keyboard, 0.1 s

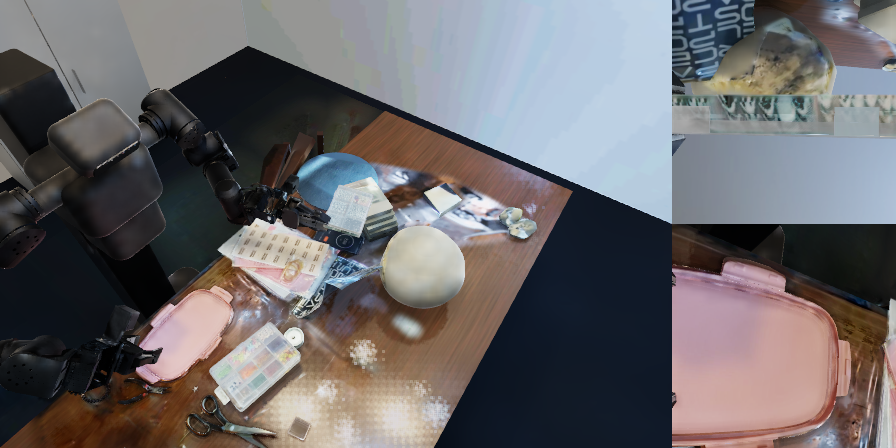R -481 1048 460, 20 80 57, 90 7 -42, 66. L -26 937 788, 94 10 -32, 9 -100 -3, 23. Camera 1148, 1 77 64, 100 -1 0

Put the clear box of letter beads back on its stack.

L> d9 w9 q3 x23
